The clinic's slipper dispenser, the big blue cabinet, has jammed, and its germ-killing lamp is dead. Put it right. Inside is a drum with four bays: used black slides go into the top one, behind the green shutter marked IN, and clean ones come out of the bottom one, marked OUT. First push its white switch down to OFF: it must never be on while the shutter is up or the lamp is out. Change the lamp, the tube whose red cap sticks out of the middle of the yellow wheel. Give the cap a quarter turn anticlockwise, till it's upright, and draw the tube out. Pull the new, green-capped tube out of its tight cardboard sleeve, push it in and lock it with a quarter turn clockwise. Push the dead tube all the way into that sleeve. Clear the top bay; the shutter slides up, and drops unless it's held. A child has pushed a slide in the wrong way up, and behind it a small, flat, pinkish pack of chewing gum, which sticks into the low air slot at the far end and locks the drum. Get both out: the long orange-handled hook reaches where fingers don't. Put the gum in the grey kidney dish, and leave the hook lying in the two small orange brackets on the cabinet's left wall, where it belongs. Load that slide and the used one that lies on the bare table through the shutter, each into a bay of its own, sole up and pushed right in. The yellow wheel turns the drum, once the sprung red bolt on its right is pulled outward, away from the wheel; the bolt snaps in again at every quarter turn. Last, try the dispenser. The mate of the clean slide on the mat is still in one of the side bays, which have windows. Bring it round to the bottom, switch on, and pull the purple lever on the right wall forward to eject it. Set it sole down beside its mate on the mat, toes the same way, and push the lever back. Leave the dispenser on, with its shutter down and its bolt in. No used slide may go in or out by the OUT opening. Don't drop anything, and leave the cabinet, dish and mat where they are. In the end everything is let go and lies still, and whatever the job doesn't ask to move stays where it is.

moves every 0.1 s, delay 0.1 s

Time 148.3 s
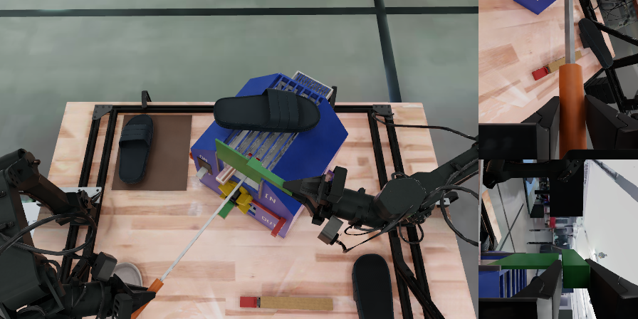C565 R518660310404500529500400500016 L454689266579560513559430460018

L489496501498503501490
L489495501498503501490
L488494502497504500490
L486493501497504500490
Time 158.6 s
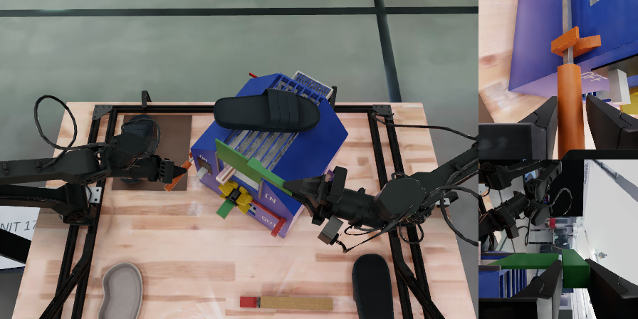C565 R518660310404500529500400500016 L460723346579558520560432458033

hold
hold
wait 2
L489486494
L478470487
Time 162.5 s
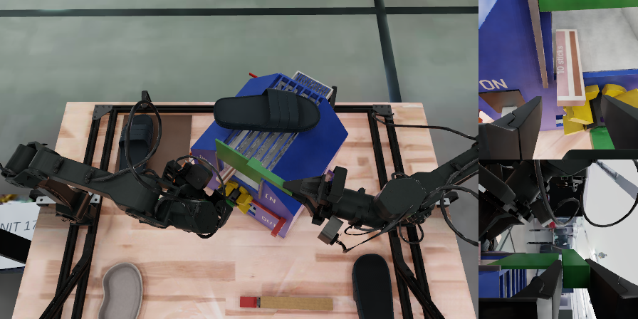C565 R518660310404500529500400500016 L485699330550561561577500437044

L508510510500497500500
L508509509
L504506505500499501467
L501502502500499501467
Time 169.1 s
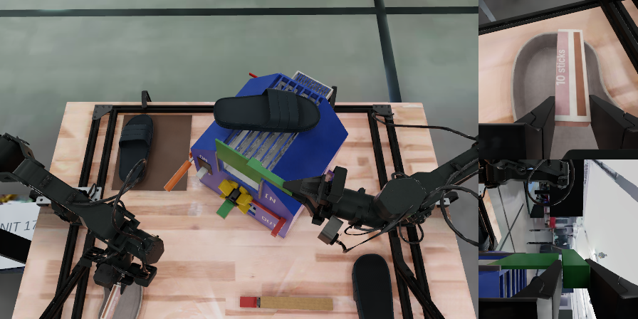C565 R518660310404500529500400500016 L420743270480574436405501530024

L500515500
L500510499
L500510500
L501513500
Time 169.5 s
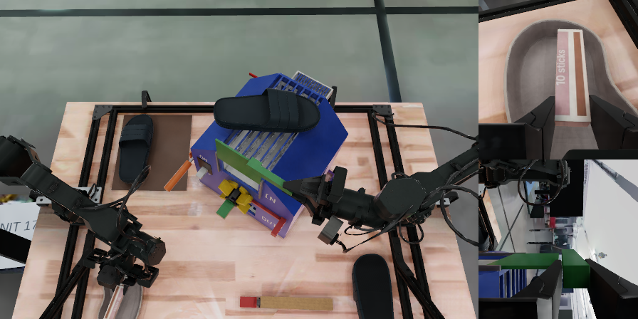C565 R518660310404500529500400500016 L420747270481574436405501530024

L500515500
L501514499
L500510500
L499505500500500500517
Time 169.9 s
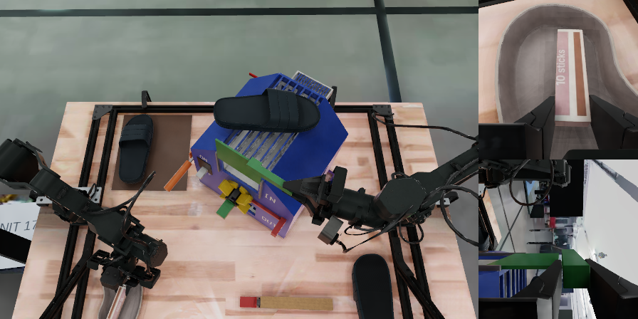C565 R518660310404500529500400500016 L420753270481574436405501530024

L500501500500500500517
L500500500500500500513
hold
hold
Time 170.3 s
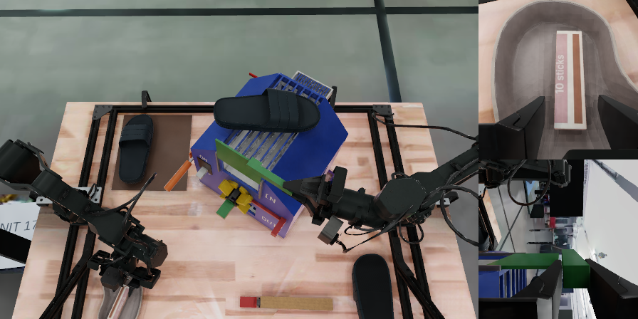C565 R518660310404500529500400500016 L420753270480574436405501530039

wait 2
L500487500500500500506
L500475500500500500506
L500468500
L499469501
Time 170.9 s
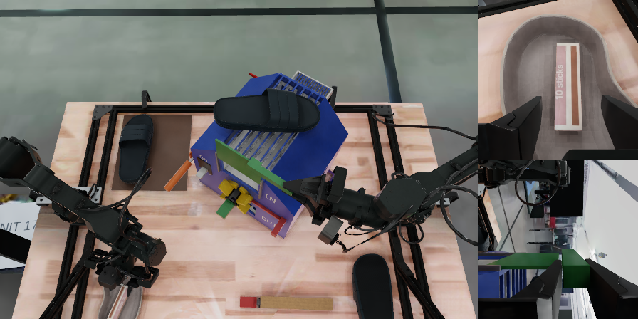C565 R518660310404500529500400500016 L420745270480574436405501530044

L501481500
L500494500
hold
hold
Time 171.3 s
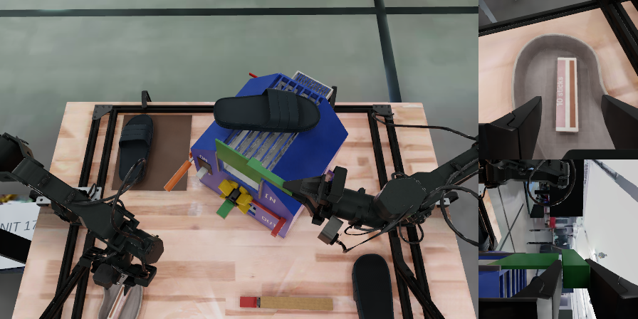C565 R518660310404500529500400500016 L420740270481574436405501530044

hold
L501500500
L503499501501498500500
L507497502501494500500
L510496504501490501500
L513496505501488502500
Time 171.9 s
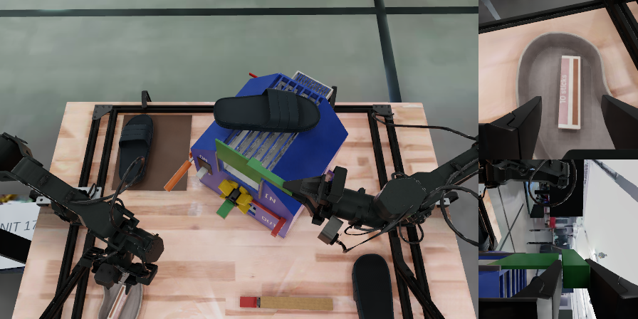C565 R518660310404500529500400500016 L422740271485575436403500523044

L515495507502485502500
L519493509502482502500
L521492510501479503500
L523490512500477503500
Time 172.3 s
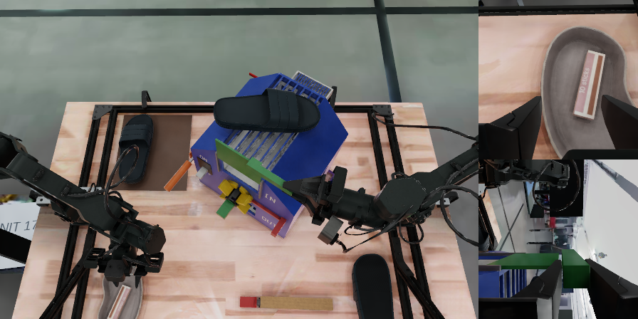C565 R518660310404500529500400500016 L429737274498577436400496499044

L524489515500475503500
L525487517499473503500
L525486518498471503500
L526484521496470503500
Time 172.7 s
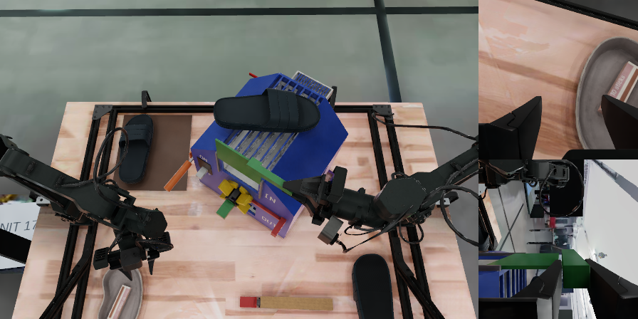C565 R518660310404500529500400500016 L439733281518576438408491462044

L525483523495469503500
L525481525493468503500
L524480526492467502500
L522479528490467502500
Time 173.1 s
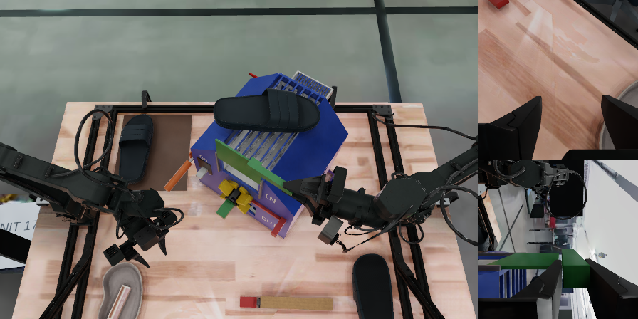C565 R518660310404500529500400500016 L449726290542573446434483427044

L520478529489467501500
L518477531488467501500
L517476532487468499500
L514476532486469498500
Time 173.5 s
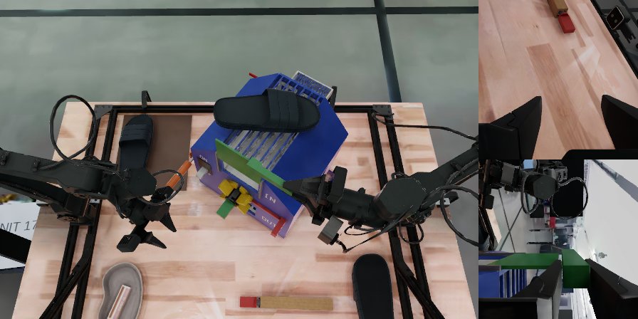C565 R518660310404500529500400500016 L457717302563566460473470409044

L511476532485470497500
L508476531484472497500
L506475531484473496500
L504476529484475495500
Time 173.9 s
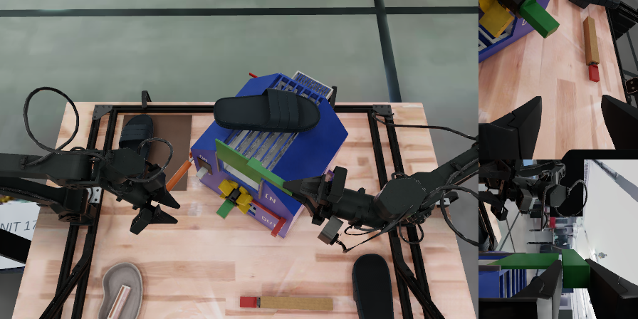C565 R518660310404500529500400500016 L461708314579556475508451413044

L502477527485477494500
L501479525486479494500
L499479524487481493500
L498481522488483494500
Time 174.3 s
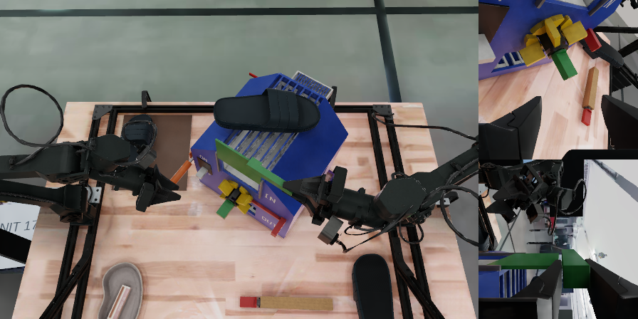C565 R518660310404500529500400500016 L462699325588546491528434431044

L498484518489486494500
L498487514491489495500
L497490512493491496500
L498492509495493497500
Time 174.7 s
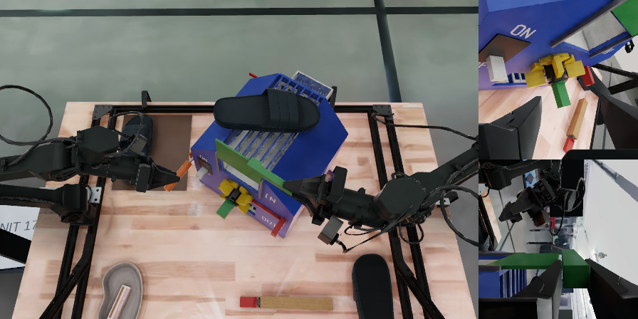C565 R518660310404500529500400500016 L461694331592540501534424445044

L499495505497496498500
L499498502
hold
hold
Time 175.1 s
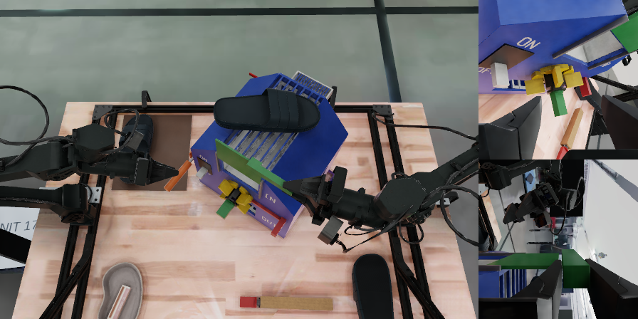C565 R518660310404500529500400500016 L461693332592538504535422449044

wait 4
L503497503498498499500
L509489511494493496500
L517479523488486492500
L522470534483481488500
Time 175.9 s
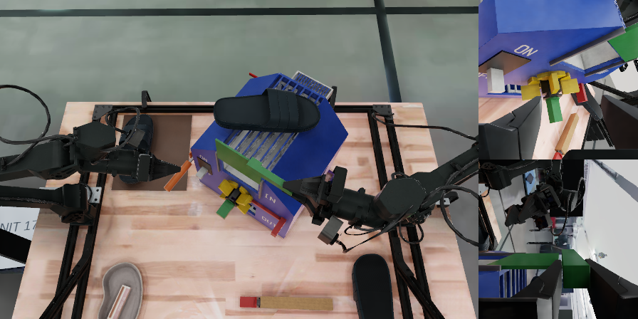C565 R518660310404500529500400500016 L464689336594534509535416458044

L524468539480479485500
L522466540480480483500
L519470538482482483500
L514476532485486486500
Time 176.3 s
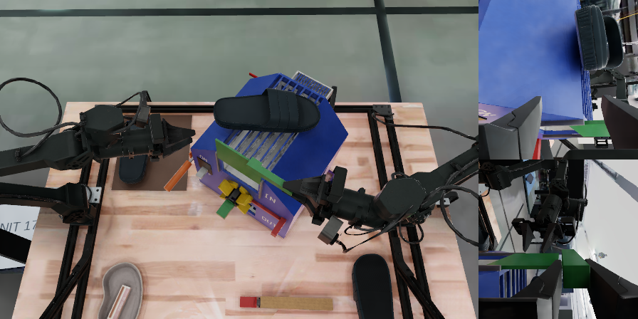C565 R518660310404500529500400500016 L473676352594519529522403491044

L508486520491492491500
L503494509496497496500
L501499502
hold
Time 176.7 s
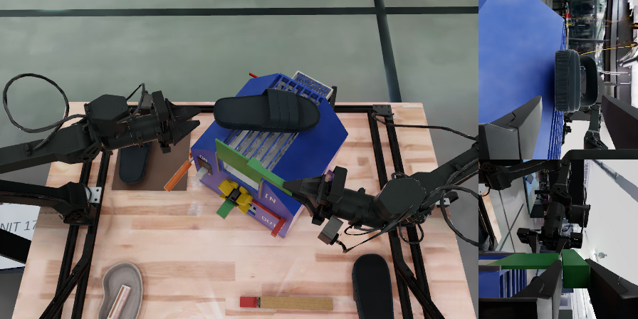C565 R518660310404500529500400500016 L476672357592514535515401501044

hold
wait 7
L506502502
L512501504
L514501505500499500500
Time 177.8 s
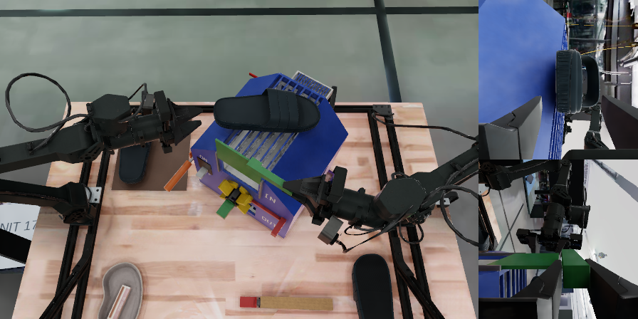C565 R518660310404500529500400500016 L478673358592515535515401501044

L514500504
L514501505
L508500503
L509501503
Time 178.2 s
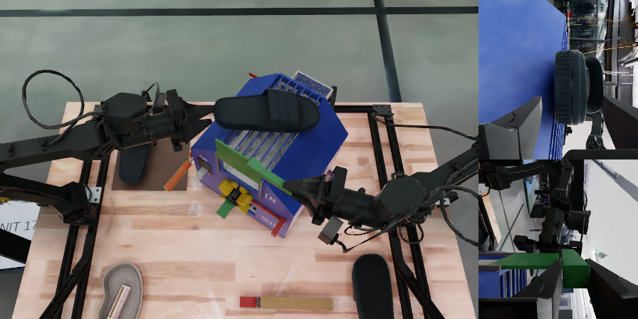C565 R518660310404500529500400500016 L483674359592515535515401501044

L511500504
L514501506500499500500
L514500505
L514502505
